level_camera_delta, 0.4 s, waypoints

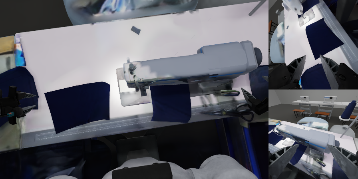R 390 771 156, -40 60 70, 88 2 48, 82. L -402 950 126, 49 81 31, -12 41 -90, 41. Camera 1108, 0 98 18, 100 0 0

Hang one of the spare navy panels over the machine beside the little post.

L507520494502549525499
